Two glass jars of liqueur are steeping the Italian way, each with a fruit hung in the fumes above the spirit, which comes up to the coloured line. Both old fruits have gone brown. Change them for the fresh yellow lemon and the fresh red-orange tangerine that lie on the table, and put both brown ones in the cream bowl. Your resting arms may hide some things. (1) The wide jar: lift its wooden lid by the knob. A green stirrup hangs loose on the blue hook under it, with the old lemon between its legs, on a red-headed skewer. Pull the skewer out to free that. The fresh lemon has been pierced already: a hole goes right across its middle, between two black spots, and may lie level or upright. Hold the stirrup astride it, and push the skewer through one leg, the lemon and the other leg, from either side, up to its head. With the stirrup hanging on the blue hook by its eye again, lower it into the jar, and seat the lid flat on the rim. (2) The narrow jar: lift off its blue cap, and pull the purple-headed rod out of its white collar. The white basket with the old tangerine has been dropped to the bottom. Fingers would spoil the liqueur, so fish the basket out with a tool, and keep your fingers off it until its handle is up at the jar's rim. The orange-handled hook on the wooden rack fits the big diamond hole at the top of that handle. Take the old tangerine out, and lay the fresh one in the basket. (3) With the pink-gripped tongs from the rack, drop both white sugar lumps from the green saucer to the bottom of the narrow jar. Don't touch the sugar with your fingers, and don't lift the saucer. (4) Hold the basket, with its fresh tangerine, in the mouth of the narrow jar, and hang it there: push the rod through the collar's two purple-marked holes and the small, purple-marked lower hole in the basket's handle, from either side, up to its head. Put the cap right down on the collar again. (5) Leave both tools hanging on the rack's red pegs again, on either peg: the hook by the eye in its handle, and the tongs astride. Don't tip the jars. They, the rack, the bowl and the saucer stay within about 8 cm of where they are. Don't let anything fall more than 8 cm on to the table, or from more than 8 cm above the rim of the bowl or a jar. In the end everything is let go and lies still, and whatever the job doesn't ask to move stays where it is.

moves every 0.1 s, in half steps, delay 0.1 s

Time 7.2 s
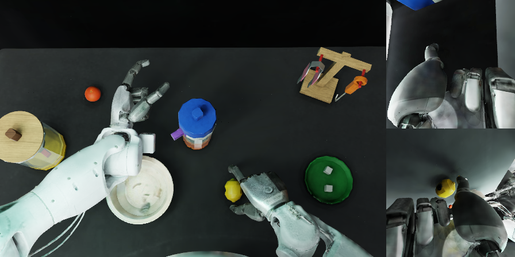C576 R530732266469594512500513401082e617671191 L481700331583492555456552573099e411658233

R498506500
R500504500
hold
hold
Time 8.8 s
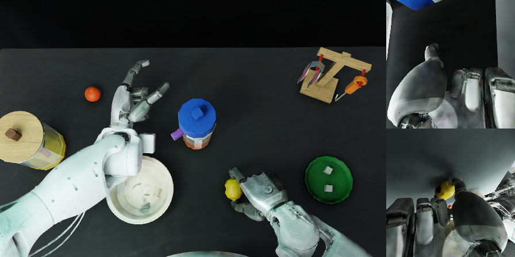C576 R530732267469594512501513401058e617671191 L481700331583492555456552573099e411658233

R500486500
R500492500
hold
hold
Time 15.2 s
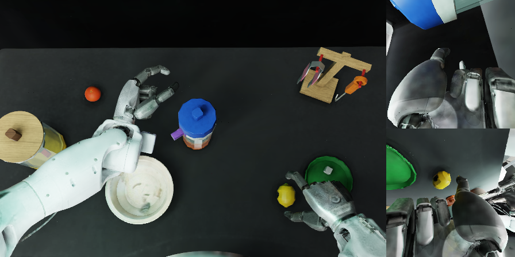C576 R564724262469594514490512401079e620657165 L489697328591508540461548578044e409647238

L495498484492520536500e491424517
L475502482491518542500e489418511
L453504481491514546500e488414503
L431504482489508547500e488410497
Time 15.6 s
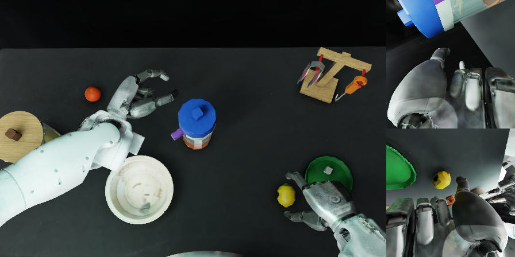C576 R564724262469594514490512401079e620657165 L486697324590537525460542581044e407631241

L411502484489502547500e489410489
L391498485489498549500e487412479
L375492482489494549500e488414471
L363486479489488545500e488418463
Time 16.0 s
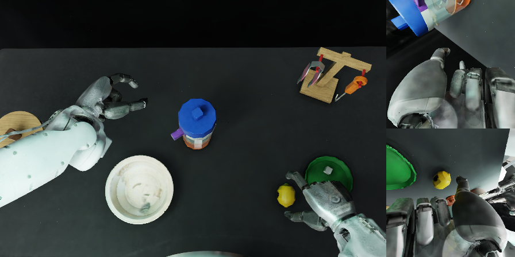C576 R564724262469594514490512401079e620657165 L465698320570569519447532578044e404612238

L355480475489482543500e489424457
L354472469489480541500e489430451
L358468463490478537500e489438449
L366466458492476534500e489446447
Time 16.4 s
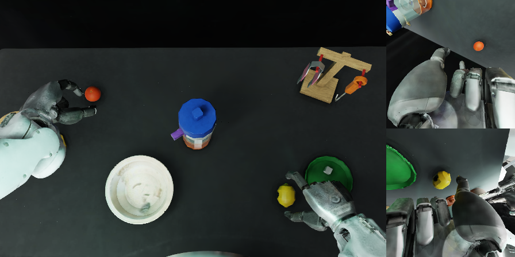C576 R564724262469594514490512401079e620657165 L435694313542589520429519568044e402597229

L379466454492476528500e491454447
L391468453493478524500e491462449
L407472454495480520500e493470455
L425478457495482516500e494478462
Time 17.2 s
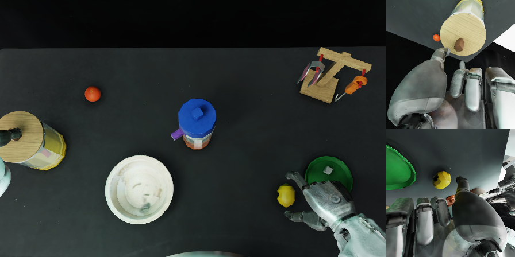C576 R564724262469594514490512401079e620657165 L399684297510598518411501545044e399584212

hold
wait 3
L500502498510500495500
L502506498521502489500
L504508496527504486500e487508483
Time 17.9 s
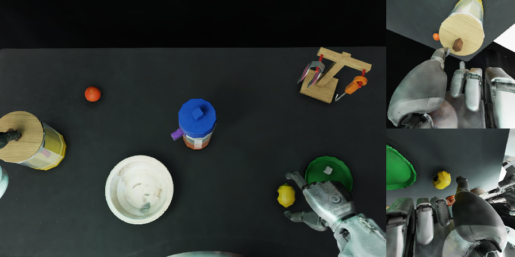C576 R564724262469594514490512401079e620657165 L398684296513597523411501545044e398585211

L504510496529506484500e497502492
L502510496531506484500
L504510494531504482500
L504516496523504487500e484524497
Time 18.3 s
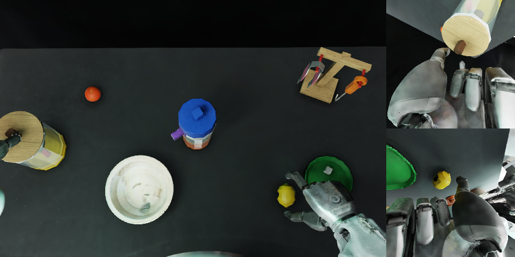C576 R564724262469594514490512401079e620657165 L399686295525587543413501549044e395588207

L502520498514502493500
L500520498506500496500
L500518498
L500516500e505504520
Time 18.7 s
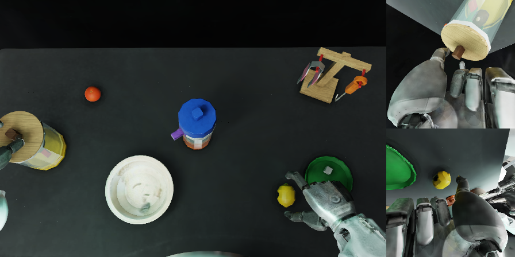C576 R564724262469594514490512401079e620657165 L399690295530581550413501550044e392593207

L502516500e507502522
L502510500
hold
L500500502500502500460
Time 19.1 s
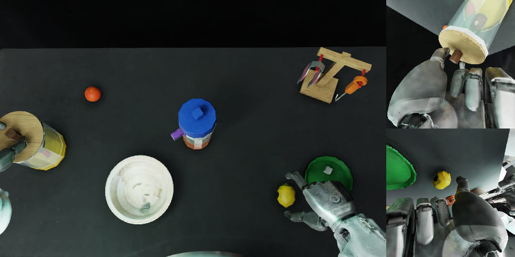C576 R564724262469594514490512401079e620657165 L399693295530581550413501550044e392594210

L500500502500502500460
L500500500500500500486
L500500500500500500486
L500500500500500500486
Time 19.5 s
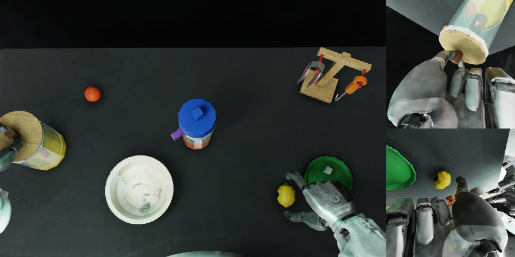C576 R564724262469594514490512401079e620657165 L399693295530581550414501550016e392594210

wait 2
L500492500
L500484500
L500470500
L500458500
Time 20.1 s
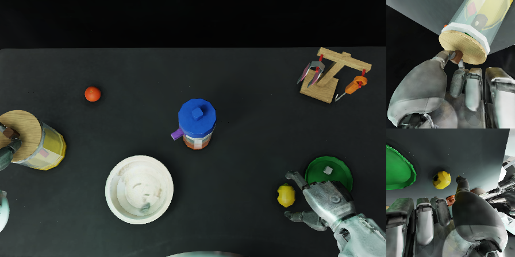C576 R564724262469594514490512401079e620657165 L399690295530581550414501550016e394591210

L500440502e553428513
L500428502e597398544
L500420502
L500420500
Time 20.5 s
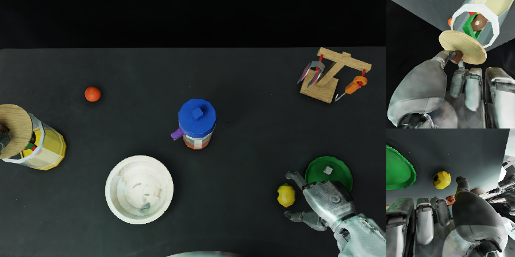C576 R564724262469594514490512401079e620657165 L399678295531581550413502550016e407577213

L500420502e630434534
L500422502
L500436500
L500448500
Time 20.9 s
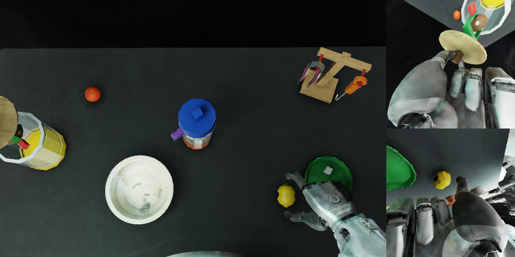C576 R564724262469594514490512401079e620657165 L399663295530581550413502550016e430564219

L500466500
L500478500
L500488500
L500496500
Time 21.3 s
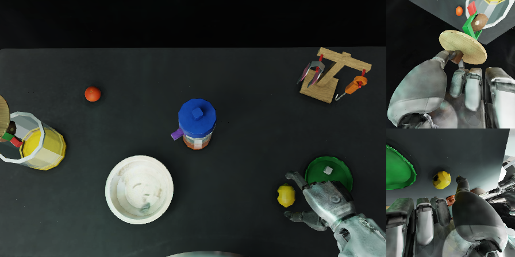C576 R564724262469594514490512401079e620657165 L399655295530581550414501550016e441561220

hold
hold
R500500500500500500460
R500500500500500500460
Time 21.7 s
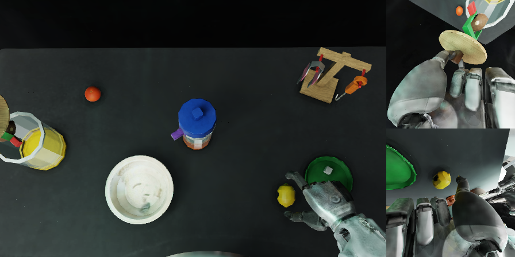C576 R564724262469594514490512401068e620657165 L399655295530581550414501550016e442561220

R500500500500500500482
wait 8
R498498502e500502500
R490498505498500504500e498508506
R477494513498498508500e497516514
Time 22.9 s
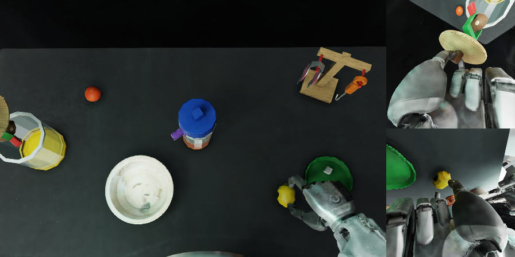C576 R564724262469594514490512401038e620658165 L399655295530581550414501550016e442561220

R467490518497494512500e495524522
R456486523495492516500e494530530
R446480527493490520500e494534538
R436472530493486522500e491536546
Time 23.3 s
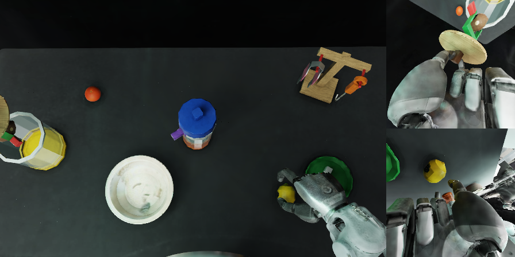C576 R556722266459591509494507400038e619663170 L399655295530581550414501550016e442561220

R430462530495482524500e491536554
R424454529494478526500e490532562
R422446527492474526500e490530569
R420436525493472524500e487526575
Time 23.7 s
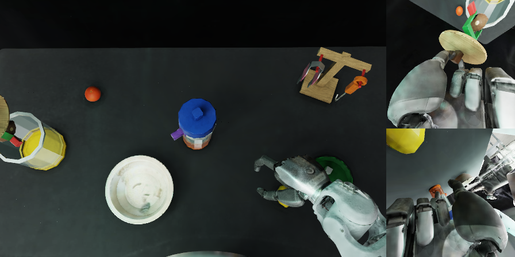C576 R541714272443582497508502400038e617669182 L399655295530581550414501550016e442561220

R421428519495470522500e487518579
R425422513495468522500e489510581
R434418506495466520500e489502583
R440416500495464516500e489494583
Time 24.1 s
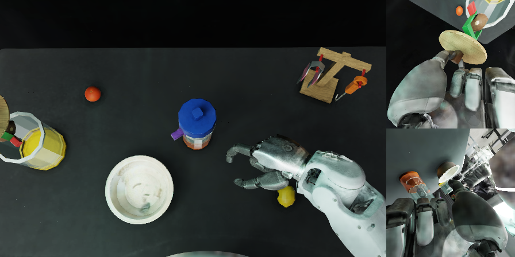C576 R524698275433571478530500405038e615673199 L399655295530581550414501550016e442561220

R448418497495464512500e489486581
R456420491497466510500e489480575
R467424488498468508500e490476567
R475432488496472506500e490474560
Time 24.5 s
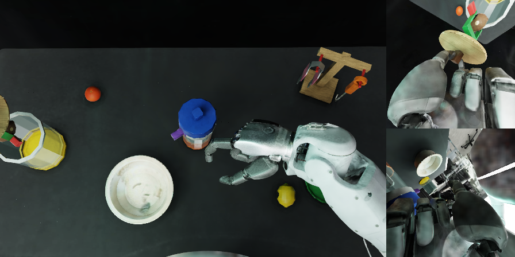C576 R514681274435564459554500416038e612670215 L399655295530581550414501550016e442561220

R481440489496474504500e493472552
R485448487498478504500e493472544
R489458489498482502500e496476534
R495470492498488500500e497482524
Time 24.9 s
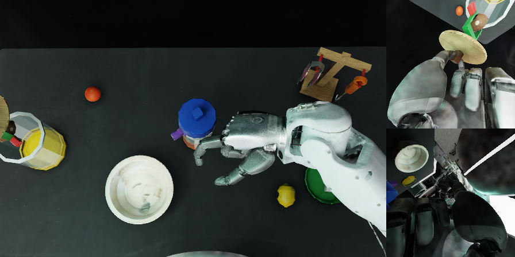C576 R510670271442561446568500427038e611664226 L399655295530581550414501550016e442561220

R496482494500494500500e497490512
R498492498e500496504
R500498500
hold
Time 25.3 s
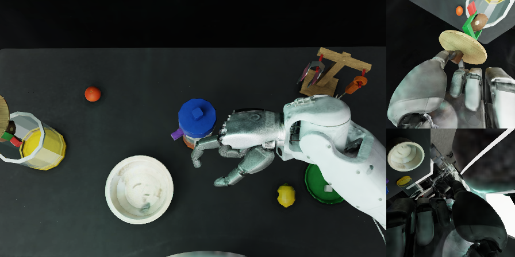C576 R509666271444561444571500429038e611662228 L399655295530581550414501550016e442561220

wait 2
L508502504500504498490e498500500
L531506518498514494490e488502501
L562510534497526490490e476506500
L585508543497538484490e464510500
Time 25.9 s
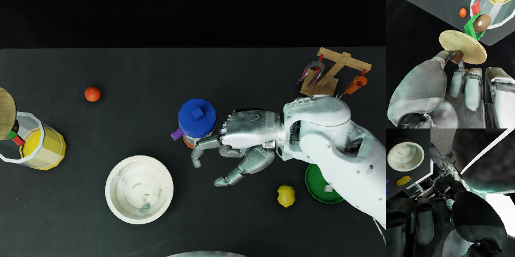C576 R509666270444561443571500430038e611662228 L404656298536581547418504557016e440562220

L605502547499548482490e454514501
L617490547501554482490e446518499
L620474544503558482490e440522498
L614460537505560484490e436526496
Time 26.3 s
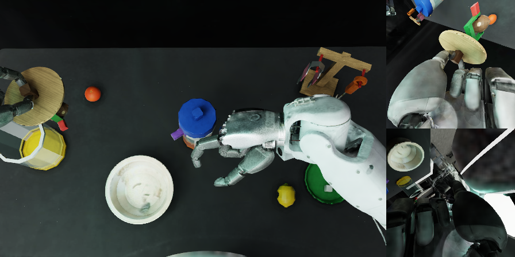C576 R510666270444561443571500430038e611662228 L427654308560575528445513583016e430565220

L598444528509558489490e436530494
L579432523512552493490e437532490
L553424519516546497490e438534490
L527422516518538501490e443536488
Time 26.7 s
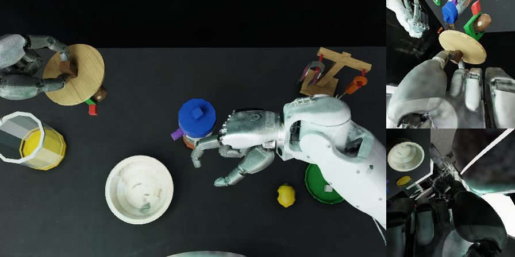C576 R510666270444561443571500430038e611662228 L447642313572569505485508599016e417571219

L505424514520530503490e449536487
L489428513520522505490e455534487
L477438511516514507490e461530486
L472448506514508505490e469526486
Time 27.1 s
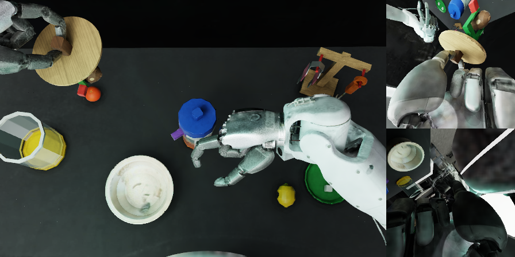C576 R510666270444561443571500430038e611662228 L448626316569572500506494600016e407578216

L472462504510504505490e477520489
L482478503506502502490e486512495
L494492502e496504498
hold
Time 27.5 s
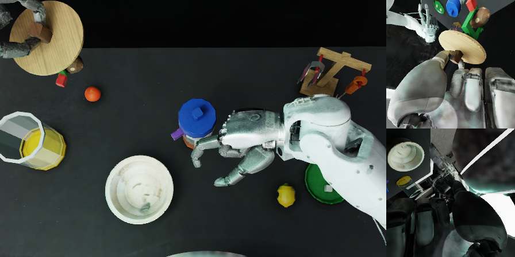C576 R510666270444561443571500430038e611662228 L443619317567574502509488599016e402582214

hold
hold
hold
L506512494498502500490e498504502
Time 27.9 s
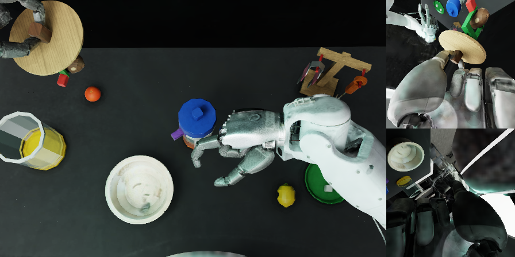C576 R510666270444561443571500430038e611662228 L443619317568574502509488599016e402582214

L525548478496510502490e486518501
L549586455496520502490e472540502
L569608430496530500490e462556500
L584612403502536498490e456570493
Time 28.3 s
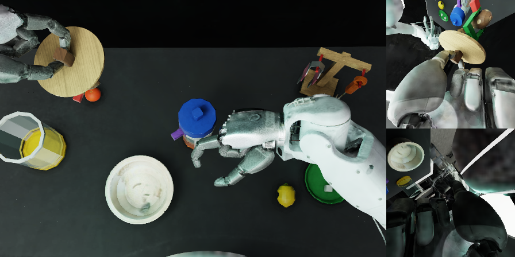C576 R510666270444561443571500430038e611662228 L451632310566574493521491597016e398588214

L596600382510540495490e453578481
L596576372516542493490e456582473
L590548367525540490490e460580465
L578524371531536488490e467574456
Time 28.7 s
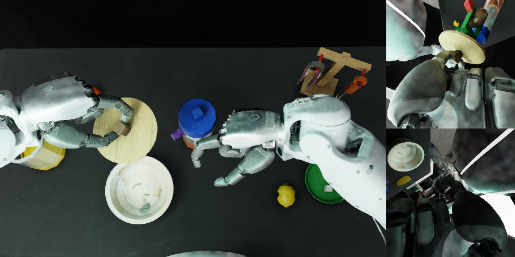C576 R510666270444561443571500430038e611662228 L472651284564574480549481585016e389603210

L563506384533530490490e473564454
L548496403531524490490e481550457
L534492430525516492490e488536465
L519494459514508495490e493522478
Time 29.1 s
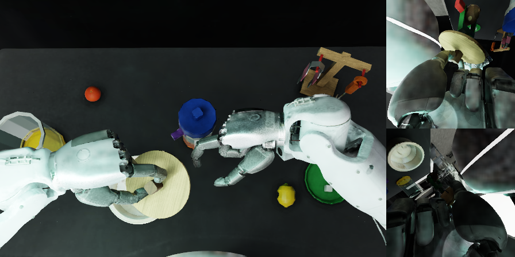C576 R510666270444561443571500430038e611662228 L484652261565574483563459566016e384615202

L507498486506502498490e497508490
hold
hold
hold
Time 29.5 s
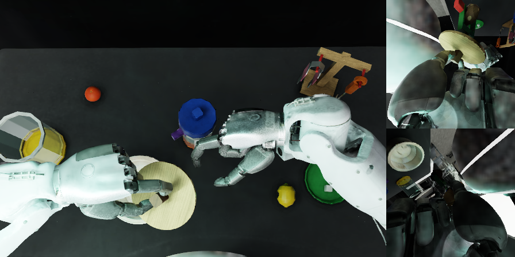C576 R510666270444561443571500430038e611662228 L486652257566573484564455562016e383618199

hold
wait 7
R494500498500502500500
R488500495500506500500
R482500495500510502500
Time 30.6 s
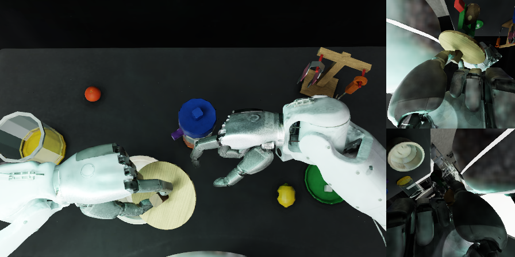C576 R509667270444561444570499429038e610662228 L486652257566573485564455562016e383618199

R478502493500512502500
R474504492500514500500
R474504492502514500500
R475502490502514500500
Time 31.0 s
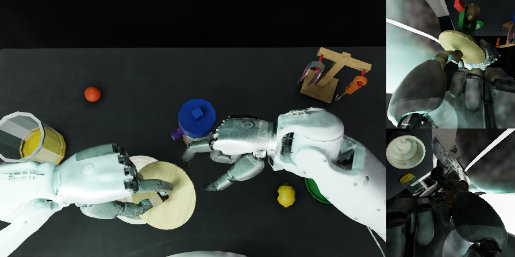C576 R504667269438561450563500422038e610664226 L486652257566573485564455562016e383618199

R475504490500512500500
R475508488500508502500
R479508489500506502500
R481510489
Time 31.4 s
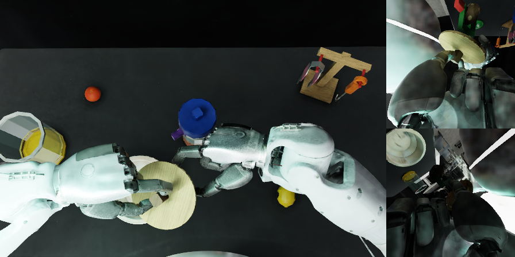C576 R499668267435561455557501418038e610667224 L486652257566573485564455562016e383618199

R481510489
R488506493
R492504494
R490506493
